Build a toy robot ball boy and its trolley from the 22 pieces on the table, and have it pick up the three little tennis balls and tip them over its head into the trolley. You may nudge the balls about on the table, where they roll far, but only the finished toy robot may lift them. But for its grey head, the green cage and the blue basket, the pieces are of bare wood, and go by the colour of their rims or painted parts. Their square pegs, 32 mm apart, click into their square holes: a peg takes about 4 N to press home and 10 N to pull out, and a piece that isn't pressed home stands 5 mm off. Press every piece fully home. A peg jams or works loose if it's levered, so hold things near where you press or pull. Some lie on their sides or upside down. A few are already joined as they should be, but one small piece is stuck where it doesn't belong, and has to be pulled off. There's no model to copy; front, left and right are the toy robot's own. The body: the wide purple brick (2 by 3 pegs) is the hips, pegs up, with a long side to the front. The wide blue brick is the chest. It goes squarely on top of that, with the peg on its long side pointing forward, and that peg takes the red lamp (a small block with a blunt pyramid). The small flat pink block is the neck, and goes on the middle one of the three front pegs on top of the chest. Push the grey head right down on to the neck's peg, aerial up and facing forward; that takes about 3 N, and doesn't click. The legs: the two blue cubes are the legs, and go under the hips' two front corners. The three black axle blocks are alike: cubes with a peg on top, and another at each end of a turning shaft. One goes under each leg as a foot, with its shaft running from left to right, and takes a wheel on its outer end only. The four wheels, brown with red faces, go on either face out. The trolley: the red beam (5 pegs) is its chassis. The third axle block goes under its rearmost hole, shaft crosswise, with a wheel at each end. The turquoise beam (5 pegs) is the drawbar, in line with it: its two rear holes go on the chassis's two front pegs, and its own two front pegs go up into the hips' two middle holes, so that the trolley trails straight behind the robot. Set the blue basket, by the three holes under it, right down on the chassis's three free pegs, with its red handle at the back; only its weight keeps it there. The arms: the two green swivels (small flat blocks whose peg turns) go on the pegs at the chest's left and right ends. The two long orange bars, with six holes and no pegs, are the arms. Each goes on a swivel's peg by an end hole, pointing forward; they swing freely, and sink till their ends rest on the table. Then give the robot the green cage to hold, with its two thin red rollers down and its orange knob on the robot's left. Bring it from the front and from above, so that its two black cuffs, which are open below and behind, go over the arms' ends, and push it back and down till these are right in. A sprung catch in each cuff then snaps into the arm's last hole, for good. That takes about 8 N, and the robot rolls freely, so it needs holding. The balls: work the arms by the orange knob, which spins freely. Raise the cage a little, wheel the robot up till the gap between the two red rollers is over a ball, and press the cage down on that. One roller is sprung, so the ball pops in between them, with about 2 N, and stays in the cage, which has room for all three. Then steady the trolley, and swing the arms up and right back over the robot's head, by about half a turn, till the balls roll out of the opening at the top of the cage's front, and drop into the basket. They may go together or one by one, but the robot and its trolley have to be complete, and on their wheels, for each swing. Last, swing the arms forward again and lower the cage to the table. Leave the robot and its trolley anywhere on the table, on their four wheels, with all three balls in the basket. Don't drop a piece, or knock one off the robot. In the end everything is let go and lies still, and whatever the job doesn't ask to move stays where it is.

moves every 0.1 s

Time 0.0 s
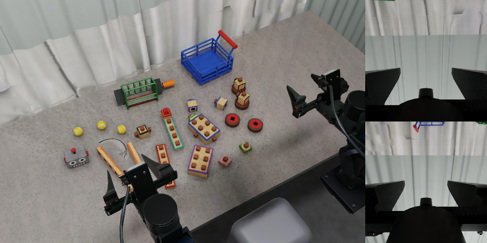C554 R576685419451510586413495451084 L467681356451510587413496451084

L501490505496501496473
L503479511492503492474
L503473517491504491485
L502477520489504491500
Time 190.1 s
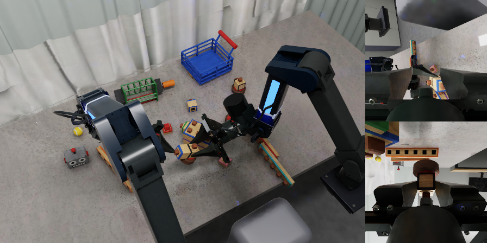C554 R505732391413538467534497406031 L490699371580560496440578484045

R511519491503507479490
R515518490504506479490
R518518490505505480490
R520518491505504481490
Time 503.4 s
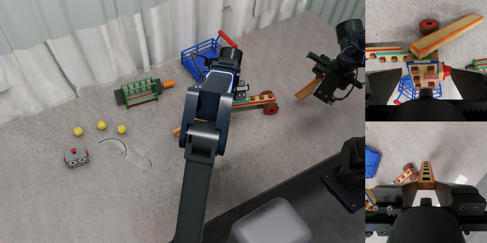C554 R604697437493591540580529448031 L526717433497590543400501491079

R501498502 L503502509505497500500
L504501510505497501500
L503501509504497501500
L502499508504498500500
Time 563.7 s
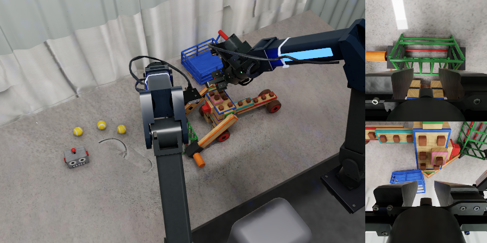C554 R527708442474585546408493461031 L493732418525596508459503591041

R498492532501497502500 L497491501
R500497533501497502500 L497492501
R500499534502497502500 L498492500
R500498536503497502500 L498491500
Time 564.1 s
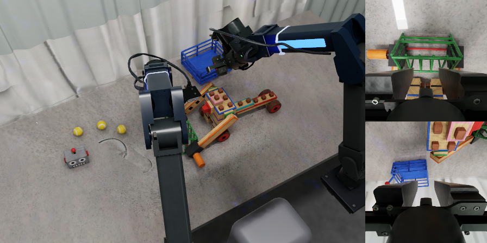C554 R527707455472583547409492459031 L493730418525596508459503591041

R501499536503497503500 L498491501
R503500537503497503500 L498491501
R505501536503497502500 L498491500
R506501536504497502500 L497490500
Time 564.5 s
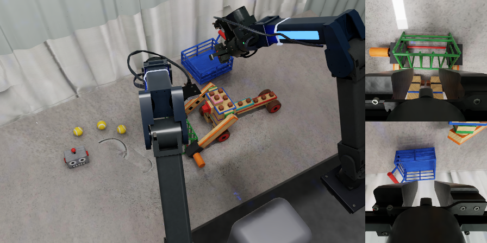C554 R530707470469581550410492457031 L493727418525596508459503591041

R507501535504497502500 L497490501
R508504535504497502500 L498490501
R510507534504496502500 L499491500
R510508532504496502500 L499491500
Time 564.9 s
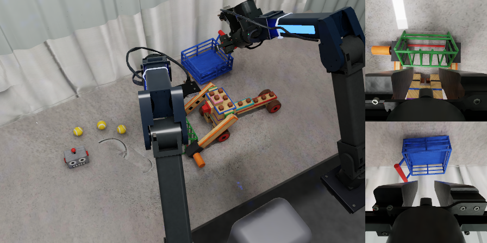C554 R534710483467578553411493455031 L492724418525596508459503591041

R511511531505497502500 L498490501
R511514530505497501500 L498490501
R511515529505497501500 L498490500
R511515527504497501500 L499491500
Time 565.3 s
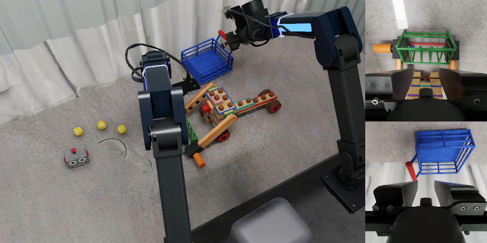C554 R540716495465575557412495453031 L492721418525596508459503591041

R509513523504497502500 L499491500
R507512519503498501500 L499492500
R504510515503498501500 L499493500
R500508512502498501500 L499493500
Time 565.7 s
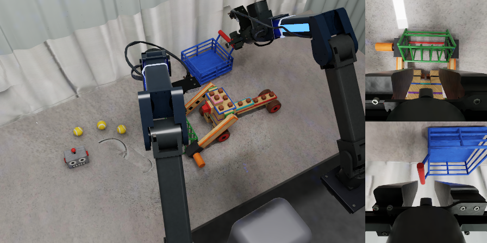C554 R544721502465573559412496452031 L492719417525597508459503591041

R498508510502498501500 L499493501
R498507508 L499494501
R498506507 L499495501
R498506506 L499495500
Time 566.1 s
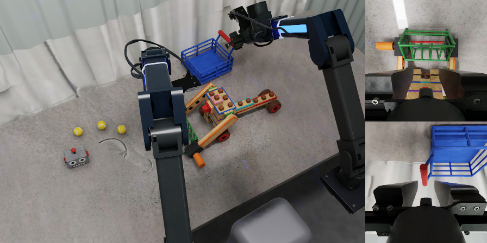C554 R544723505464572560413497452031 L492718417525597508459503591041

R498506506 L499495500
R498506506 L499495500
R498505505 L499496501
R498504502 L499497501
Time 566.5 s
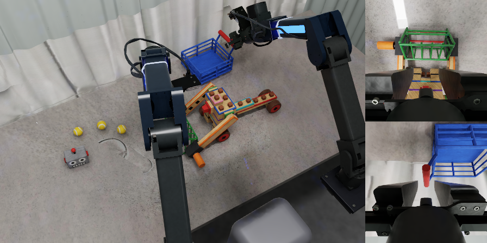C554 R544725507464572560413497452031 L492717417525596508459503591041

R498503500 L499497501
R498502499 L499498501
R498502499 L499498501
R498501500
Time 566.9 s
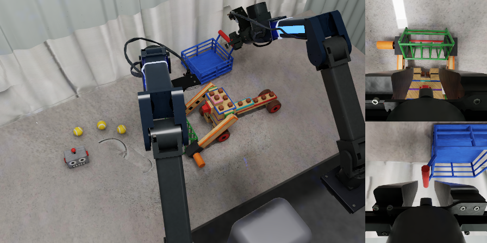C554 R544725506464572559413496451031 L492717418525596508459503591041

hold
hold
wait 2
R498504503
R495508506
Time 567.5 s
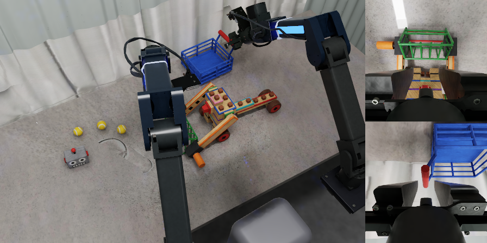C554 R543726507463571559413496451031 L492716418525596508459503591041

R494511508
R494510507
R496507503
R496506502
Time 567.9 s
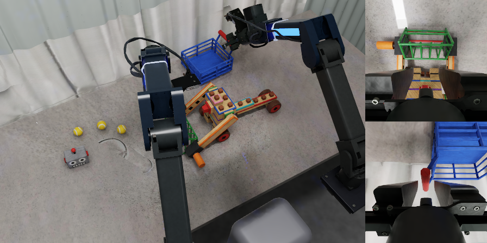C554 R542729510463571560413496450031 L492716418525596508459503591041

R496506503
R496508503
R497507502
R498507502
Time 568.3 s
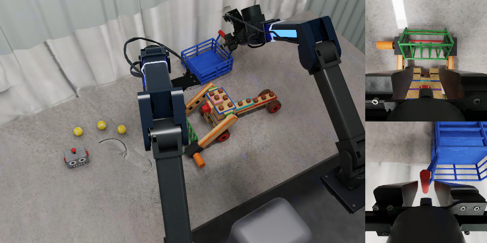C554 R540731512463571560413496450031 L492716418525596508459503591041

R497506503
R497506502
R498504499
R499502498
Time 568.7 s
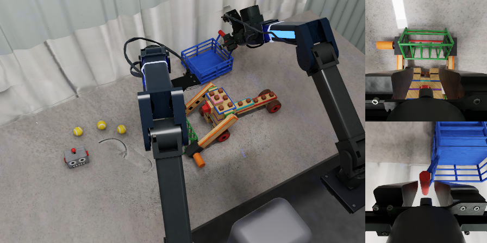C554 R540732513463571559413496450031 L492716418525596508459503591041

R500501499500501500469
R500502499500501500469
R500501499500501500483
R500501499500500500485
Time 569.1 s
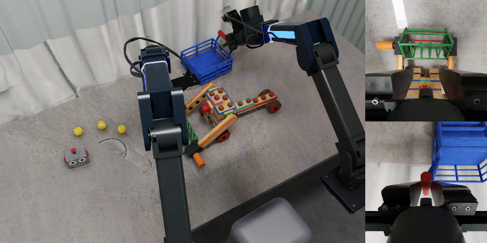C554 R540733513463571560413496450016 L492716418525596508459503591041

R500500499500500500485
R500500499500500500485
hold
hold
